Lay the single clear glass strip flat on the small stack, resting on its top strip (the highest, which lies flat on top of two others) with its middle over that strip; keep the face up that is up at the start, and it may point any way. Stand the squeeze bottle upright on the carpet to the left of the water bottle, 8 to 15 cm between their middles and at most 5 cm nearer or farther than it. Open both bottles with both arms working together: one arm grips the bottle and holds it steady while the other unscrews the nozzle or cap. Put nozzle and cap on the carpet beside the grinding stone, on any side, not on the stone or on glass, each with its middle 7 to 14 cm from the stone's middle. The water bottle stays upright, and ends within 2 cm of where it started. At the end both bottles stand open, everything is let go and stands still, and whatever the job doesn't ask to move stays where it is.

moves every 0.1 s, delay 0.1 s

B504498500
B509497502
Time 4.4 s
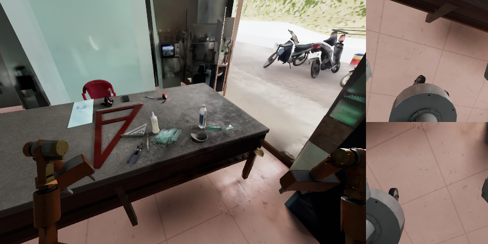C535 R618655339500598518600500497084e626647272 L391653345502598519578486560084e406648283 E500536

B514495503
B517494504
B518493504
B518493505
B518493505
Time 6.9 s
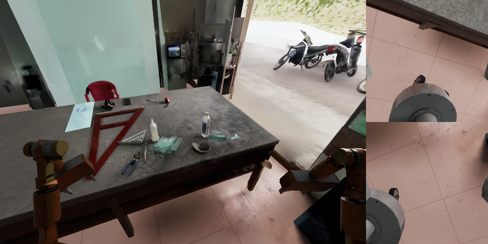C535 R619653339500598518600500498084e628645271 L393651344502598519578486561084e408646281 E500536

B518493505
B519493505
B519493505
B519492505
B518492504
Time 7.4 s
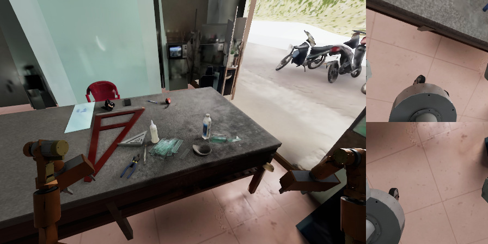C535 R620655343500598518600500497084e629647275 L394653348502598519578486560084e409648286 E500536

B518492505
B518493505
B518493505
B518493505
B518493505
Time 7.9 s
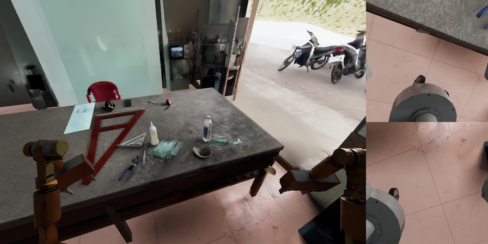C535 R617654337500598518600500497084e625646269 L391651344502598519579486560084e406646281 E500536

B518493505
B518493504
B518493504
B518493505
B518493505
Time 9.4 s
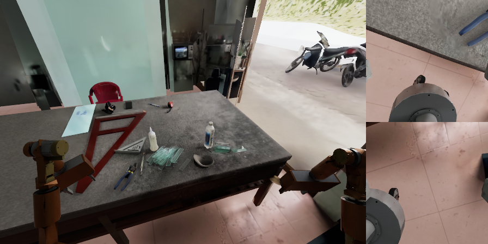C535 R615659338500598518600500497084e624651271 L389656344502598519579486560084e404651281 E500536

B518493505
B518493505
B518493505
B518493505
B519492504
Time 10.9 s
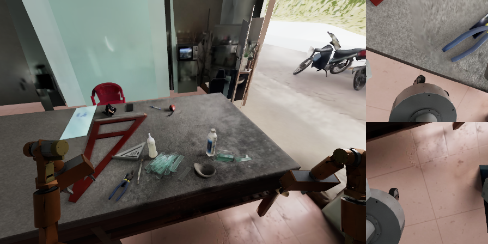C535 R615654338500598518600500497084e624646270 L388651343502598519578486561084e404646280 E500536

B518492504
B518492505
B518493505
B519493505
B519493505
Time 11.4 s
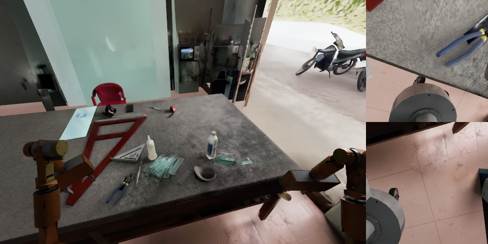C535 R616657344500598518600500498084e625649276 L390655348502598519578486561084e405650286 E500536

B519493505
B518493505
B518493505
B518493505
B518492505
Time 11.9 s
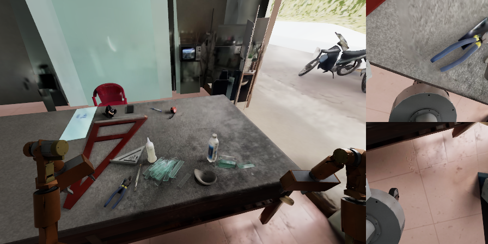C535 R618654339500598518600500497084e626647272 L391652346502598519579486560084e407647283 E500536

B518492505
B518492504
B518493504
B518493505
B518493505
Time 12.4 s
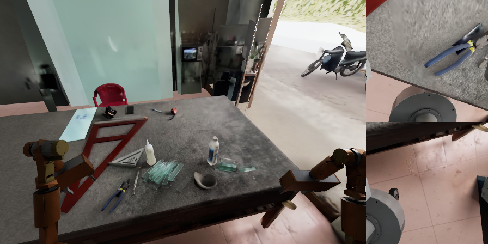C536 R619655339500598518600500497084e628647272 L392652344502598519578486561084e408647281 E500536

B518493505
B518493505
B518493505
B518493504
B518492505
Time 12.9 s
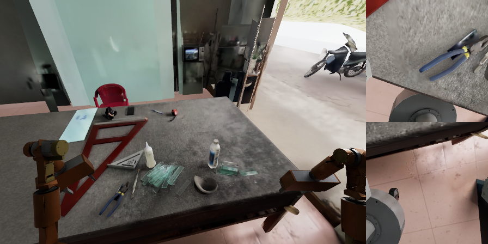C536 R620652339500598518600500497084e628644272 L393649345502598519579486560084e408644282 E500536

B518492505
B518492504
B518493505
B518493505
B518493505
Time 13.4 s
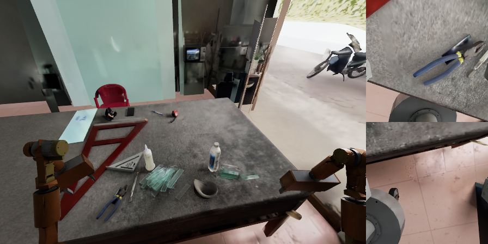C535 R616655340500598518600500497084e625647272 L390653345502598519578486561084e405648282 E500536

B519493505
B519493505
B519492505
B518492504
B518492504
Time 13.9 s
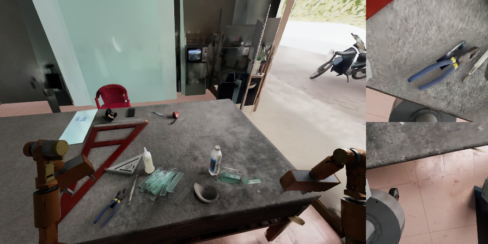C535 R620654339500598518600500498084e628646272 L393652343502598519578486561084e409647281 E500536

B518493505
B518493505
B518493505
B518493505
B518493505
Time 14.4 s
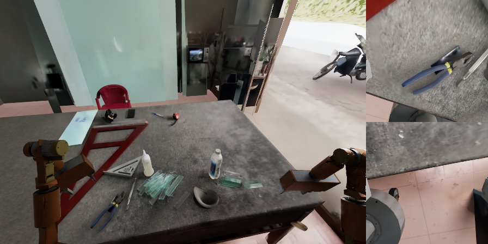C536 R618656341500598518600500498084e627648273 L391654345502598519578486561084e407649282 E500536

B518493505
B518492505
B518492505
B518492505
B518493504
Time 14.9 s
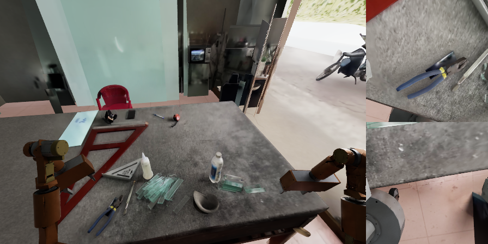C535 R617658339500598518600500498084e626650272 L391656343502598519578486561084e407651280 E500536

B518493505
B518493505
B518493505
B514494503
B509496502
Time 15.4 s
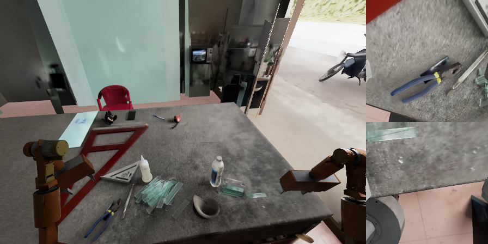C535 R616656338500598518600500497084e624648270 L390654345502598519579486560084e405649282 E500536

B505498501
hold
hold
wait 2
R488502500500502500500
R476504499499504500500
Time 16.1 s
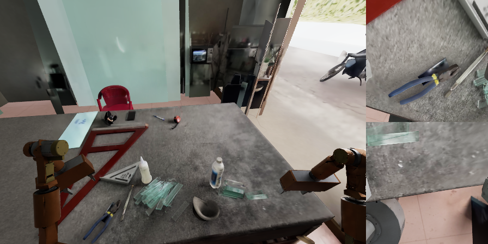C535 R615656338501598518600500496084e622648270 L389654344502598519579486560084e404649281 E500536

R458506499498507501495
R446507499498509501495
R438508499498509502494
R436509499497510502495
R436510499497510501494e456499503
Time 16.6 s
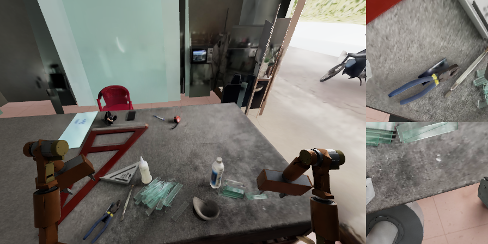C535 R591660337502599514598501481077e604650272 L389654344502598519579486560084e404649281 E500536

R436510500497510501495e459497502
R436510500498510501494
R435511500498510501495
R436512500497510502494e465492502
R436512500497510502495e471491506
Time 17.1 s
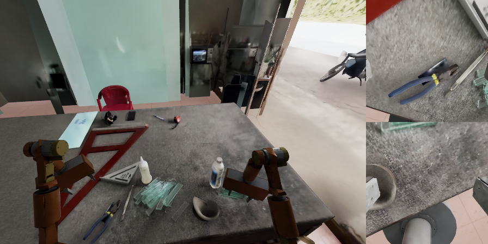C535 R553667337502600508591502459067e579647272 L389654344502598519579486560084e404649281 E500536

R437513501498510501493
R436514501497510501494
R436514501497510501494e470486509
R436514501498510501495e476486513
R442513502498509501494
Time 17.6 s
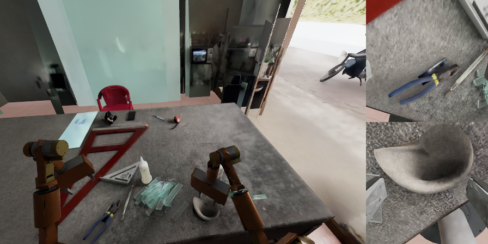C535 R524674338501600503582501443059e564641275 L390654344502598519579486560084e404649281 E500536

R445512502498508501495
R459509502498506501500e493488522
R472506502499504501500e498491519
R487502502
R497500500
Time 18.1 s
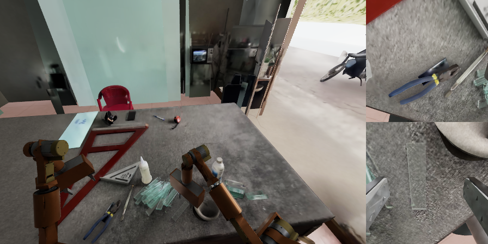C535 R502679340500600500574500433055e558635283 L389654344502598519579486560084e405649281 E500536

R500500500
hold
hold
R495510498500500500492
R490521496499500500492
R489529494499500500492e506502505
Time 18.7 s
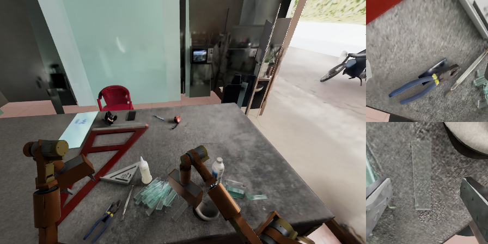C535 R500681340499600500574501433049e558635283 L390654344502598519579486560084e405649281 E500536

R489533495500500499494e510503507
R495530498
R498524499
R499512499
R500503500e506501506
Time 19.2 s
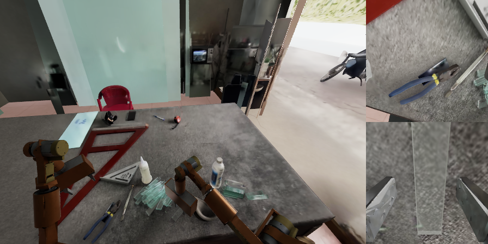C535 R496695338500600500575500433044e560636284 L390654344502598519579486560084e405649281 E500536

Re506500507
hold
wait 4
R500501500
R500502500
R500502500
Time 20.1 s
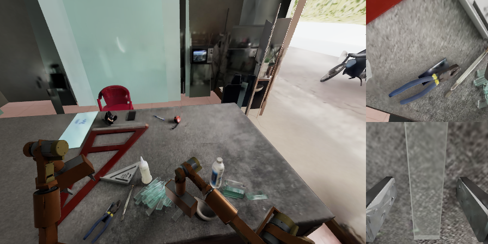C535 R496696337500600500574500433044e561636286 L390654344502598519579486560084e405649281 E500536

R500502500e511500512
R500503500e513500515
R501503501
R501502501
R500502500
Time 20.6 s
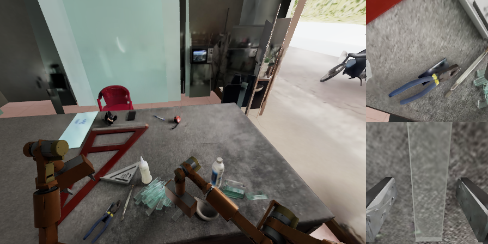C535 R496697338500600500575500433043e564636289 L390654344502598519579486560084e405649281 E500536

R500500500
R500500500
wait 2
R500500500500500500474
R500500500500500500474
R500501500500500500490
Re507498510
